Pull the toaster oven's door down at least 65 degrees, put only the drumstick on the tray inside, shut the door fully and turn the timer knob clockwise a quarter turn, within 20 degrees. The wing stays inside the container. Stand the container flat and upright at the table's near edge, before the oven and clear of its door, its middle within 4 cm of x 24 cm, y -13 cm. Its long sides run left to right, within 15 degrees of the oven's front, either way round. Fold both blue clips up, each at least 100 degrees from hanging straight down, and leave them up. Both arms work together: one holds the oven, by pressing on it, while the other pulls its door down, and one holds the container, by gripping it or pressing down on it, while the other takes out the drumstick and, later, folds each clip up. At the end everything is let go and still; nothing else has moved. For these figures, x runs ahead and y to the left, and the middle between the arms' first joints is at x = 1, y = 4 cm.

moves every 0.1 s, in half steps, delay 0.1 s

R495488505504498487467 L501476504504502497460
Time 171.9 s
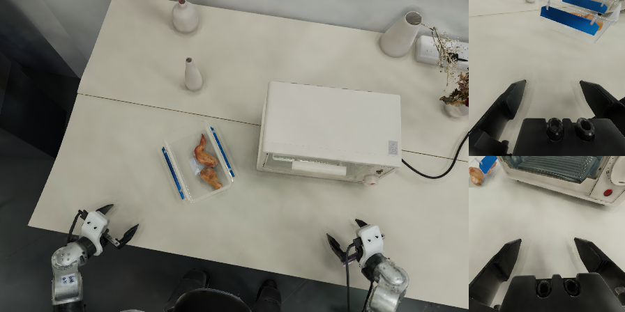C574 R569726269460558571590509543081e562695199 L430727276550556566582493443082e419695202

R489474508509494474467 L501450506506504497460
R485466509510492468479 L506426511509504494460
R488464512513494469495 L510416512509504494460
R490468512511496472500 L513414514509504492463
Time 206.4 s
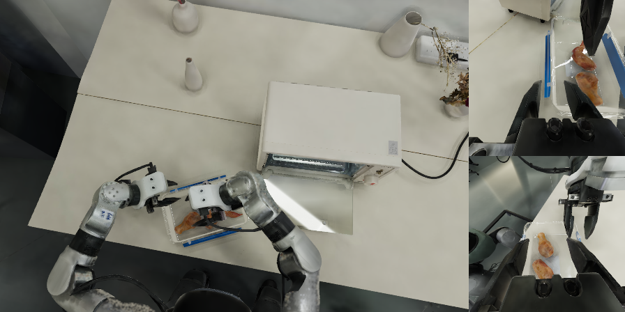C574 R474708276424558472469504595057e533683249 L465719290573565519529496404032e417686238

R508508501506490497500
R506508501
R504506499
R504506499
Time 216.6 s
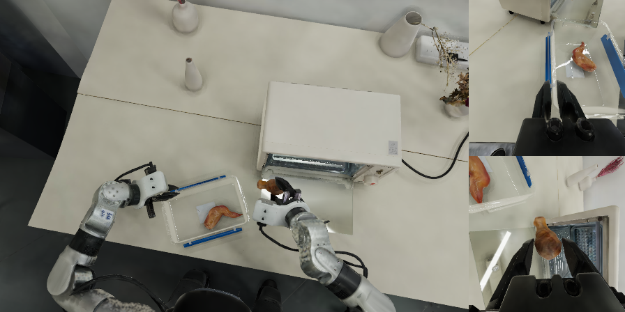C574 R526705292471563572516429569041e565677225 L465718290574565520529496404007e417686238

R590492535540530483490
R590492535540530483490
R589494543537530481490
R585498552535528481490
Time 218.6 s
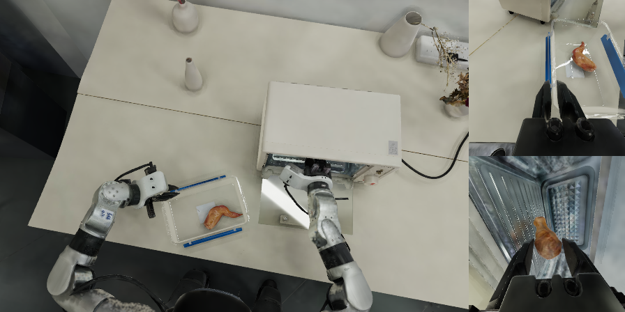C574 R550711317502537593520409536041e558686232 L465718290574565520529496404007e417686238

R505496503
R505496503
R507496503
R507496503
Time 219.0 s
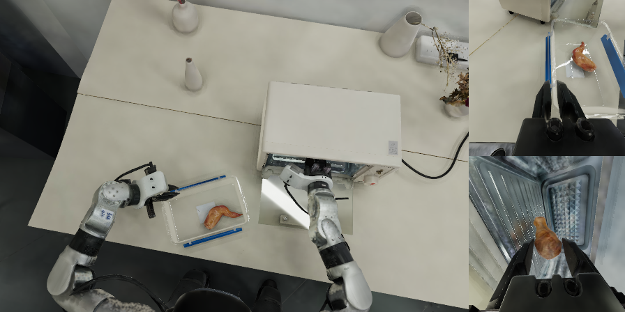C574 R550712317502537593520409536041e558686232 L465718290574565520529496404007e417686238

R507496503
R504496501
R504496501
R504496501
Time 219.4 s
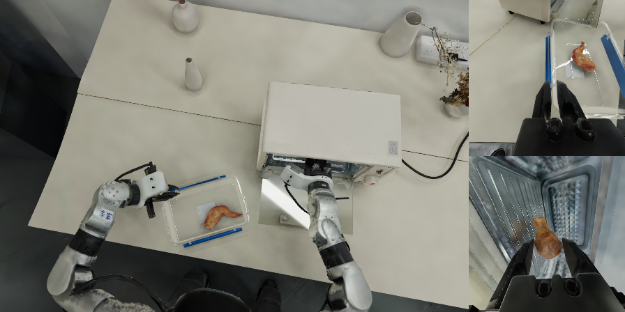C574 R550711317502537593519409536041e558686232 L465718290574565520529496404007e417686238

R504496501
R504498501
R502498502
R504498501
R504496501
R504496501
R504498501
R504498501
R504496501
R504496501502502498514
R504498501502502498513
R504498501502502498512
hold
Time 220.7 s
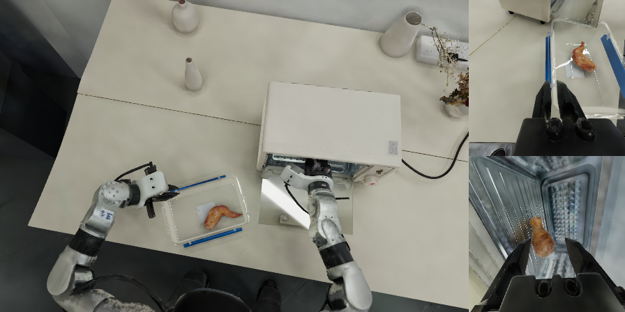C574 R550711317502536593519408535052e558686232 L465718290574565520529496404007e417686238

hold
hold
hold
R501492482
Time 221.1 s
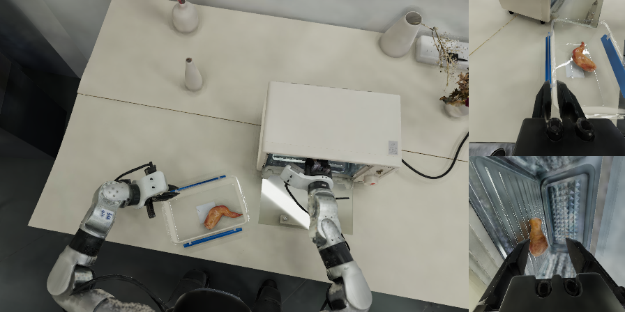C574 R551711317503536593519408535053e558686231 L465718290574565520529496404007e417686238

R499486464
R501482437497500496500
R503480424
R500484441498500498500
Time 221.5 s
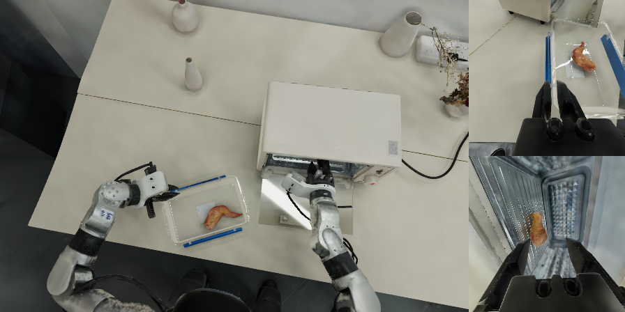C574 R552709310505536593516408535053e561685227 L465718290574565520529496404007e417686238

R496488442498498498500
R502490435495500495500
R510492431495500495500
R506492430497500496500
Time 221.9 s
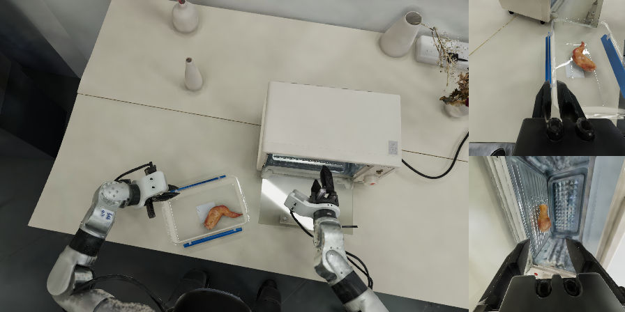C574 R553708299506539592513408538053e567681218 L465718290574565520529496404007e417686238

R509496425497500496500
R511496427497500494500
R514498430499500496500
R517502428501500496500
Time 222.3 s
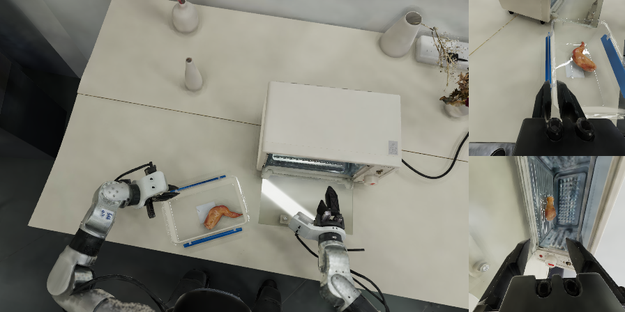C574 R556708286508541591509409540053e570674208 L465718290574565520529496404007e417686238

R521506425
R519504427504498497500
R519506427
R521510427502500500500
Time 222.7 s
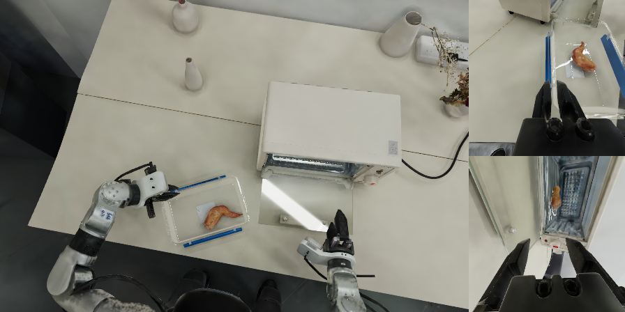C574 R561709272511540591504408540053e570662201 L465718290574565520529496404007e417686238

R513508451
R518532456501504504500
R528558450500506502500
R526558455
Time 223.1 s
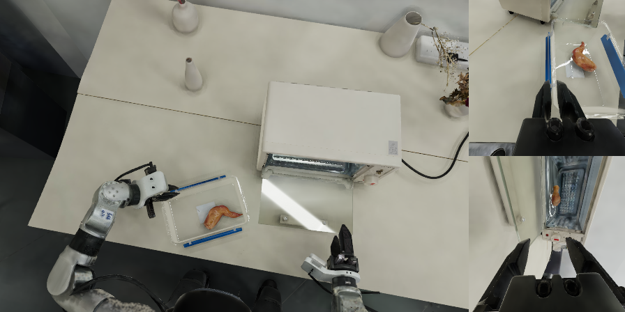C574 R563711264510535593505407535053e568656201 L465718290574565520529496404007e417686238

R521556480497502496500
R516554499497500496500
R516550499e503564469
R515532505493500493500e499538484
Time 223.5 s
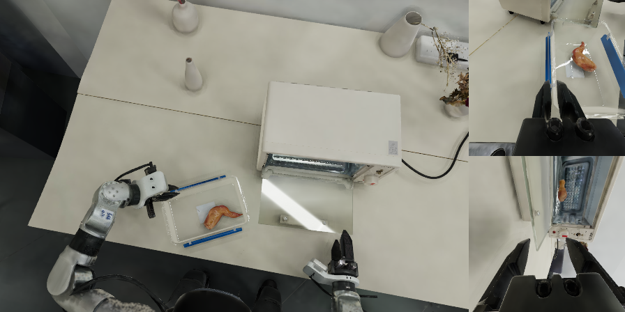C574 R565718263511533594506406532053e570665197 L465718290574565520529496404007e417686238

R511514516493500495500
R511508525
R510516512491502497500
R509518503492502499500
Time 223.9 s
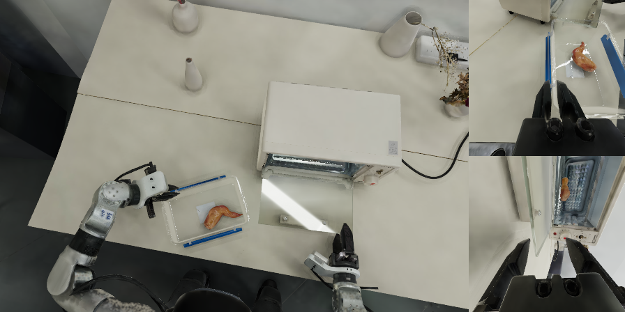C574 R566719268511533594504405532053e570671196 L465718290574565520529496404007e417686238

R506518501492502499500
R506516501494502499500
R505516503494502499500
R509516503494502499500
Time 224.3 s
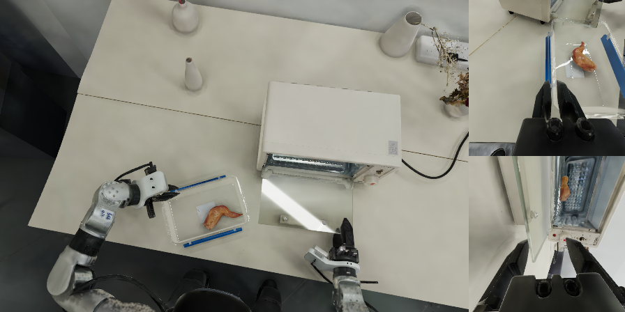C574 R567719271511533594504405532053e569673197 L465718290574565520529496404007e417686238

R508516501492500499500
R505514495494500499500
R503512491
R503512491
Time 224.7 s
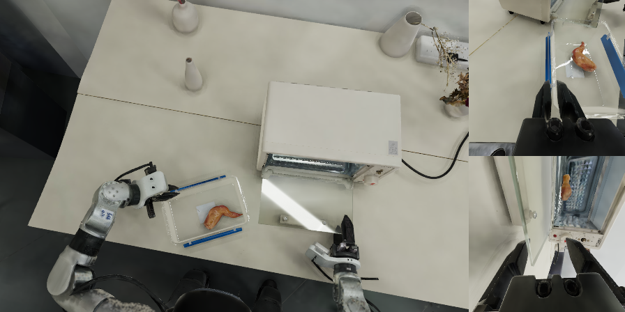C574 R567719272511533594504406533054e569674198 L465718290574565520529496404007e417686238

R502512489
R502512489
R504512489
R504512489
R504512489
R504512489
R504512489
R503510491
R501508494
R501504496
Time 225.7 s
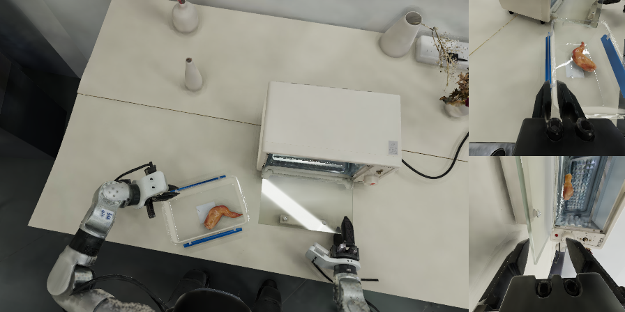C574 R568720272511535593504406534054e569674197 L465718290574565520529496404007e417686238

R502504498
hold
hold
hold
hold
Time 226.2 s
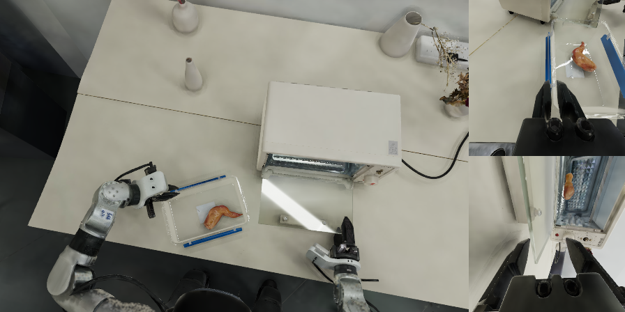C574 R568720271511535593504406535054e569673197 L465718290574565520529496404007e417686238

R500480500
R500458502502500500500
R500426510508500501500
R497406519514502501500
R500394533519502503500
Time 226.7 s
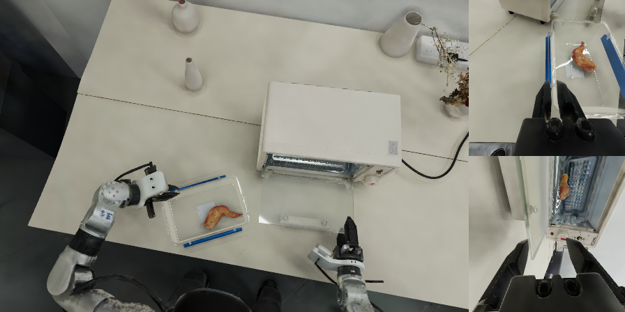C574 R568714271511535593501406535054e570667198 L465718290574565520529496404007e417686238

R500394545521502502500
R500402559523502504500
R502408567523502502500
R507424574521502502500
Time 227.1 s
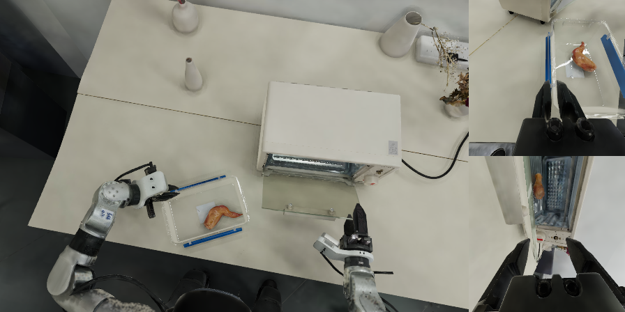C574 R568698278512526596503404526054e569658201 L465718290574565520529496404007e417686238

R514436577518500497500
R515456570513502496500
R517476560507502493500
R517490548505504493500
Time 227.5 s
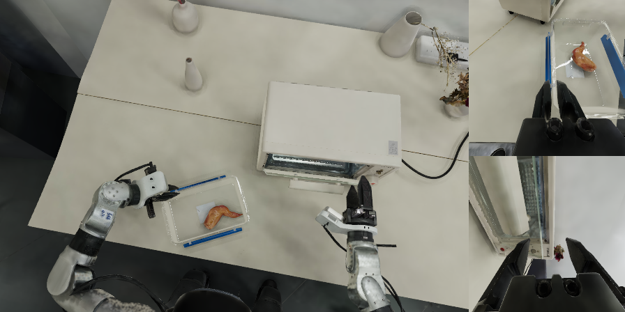C574 R568687292510515598504401514054e570669204 L465718290574565520529496404007e417686238

R518490543505504495500
R513496506
R511502470
R516514444504504497500
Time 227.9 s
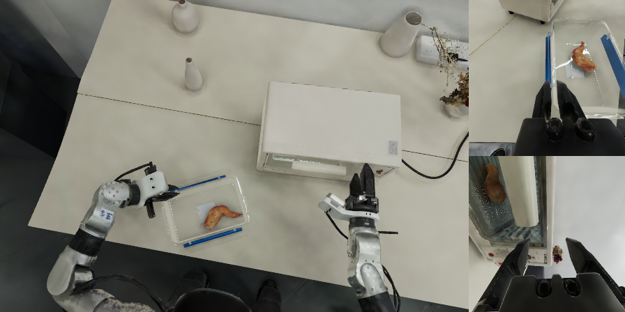C574 R571688296513514598501401514054e570673208 L465718290574565520529496404007e417686238

R510510445513506502500
R509506462513506502500
R517518483514512501500
R530534499516518499500
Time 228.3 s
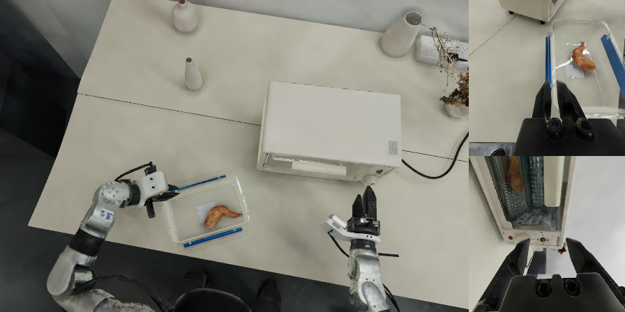C574 R574694286516513598501401513054e570671201 L465718290574565520529496404007e417686238

R531544501512518498500
R536552498509520492500
R536554499509522494500
R533550500507520495500
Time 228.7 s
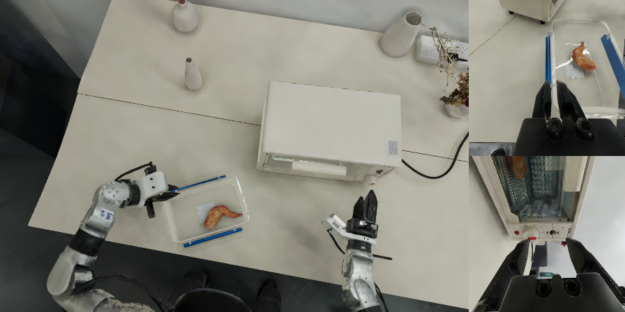C574 R579705286528506596503400505054e568681203 L465718290574565520529496404007e417686238

R532540508505516495500
R528528517507512495500
R520522519506510497500
R512510522503506495500
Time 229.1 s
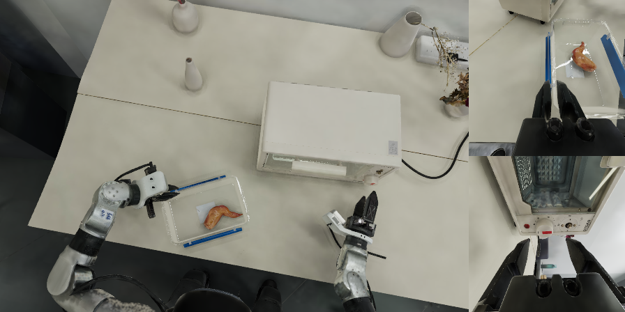C574 R583711288536503593502400503054e566688206 L465718290574565520529496404007e417686238

R509500525
R505496528
R504498522
R501496514
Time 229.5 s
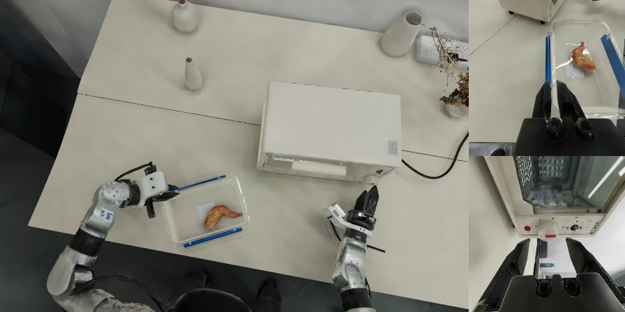C574 R584712292538502593500400502054e564690210 L465718290574565520529496404007e417686238

R501496514
R499494518
R500494522
R500494520
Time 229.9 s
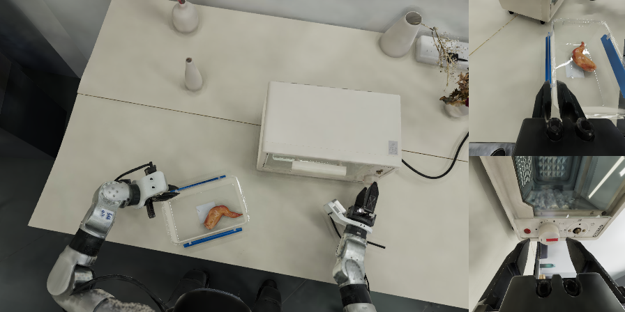C574 R585712294538502593500400502054e564691212 L465718290574565520529496404007e417686238

R498494513
R499494508
R497492507
R499492504
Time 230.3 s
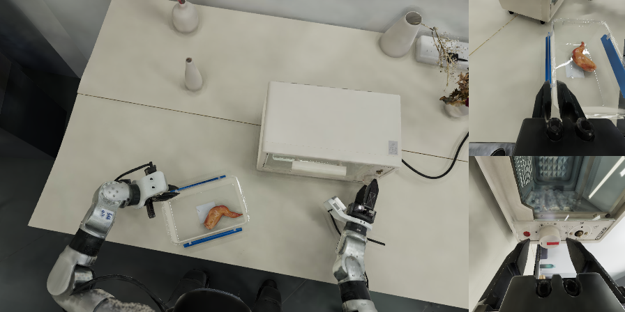C574 R585712295538502593500400502054e563691214 L465718290574565520529496404007e417686238

R497492505
R497492507
R497492505
R497492505
R497490505
R497490507
R497490505
R497490505
R497490507
R497490505502498502460
R497490505502498502460
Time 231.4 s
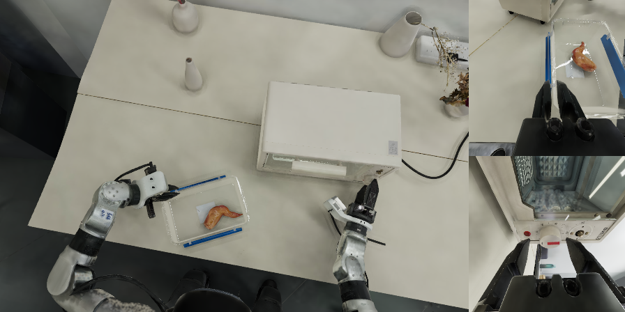C574 R585713295538502593500400503041e563691214 L465718290574565520529496404007e417686238

R497490505502498502460
R497496505500500502468
R497496505500500502468
R497496505500500502468
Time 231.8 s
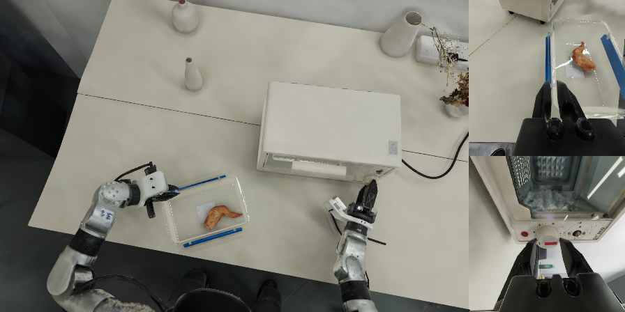C574 R585712295538501593499400501033e563691214 L465718290574565520529496404007e417686238

R497496505
R497496505
R497498505503498518490
R497498505504500534490
R497496505506500546490
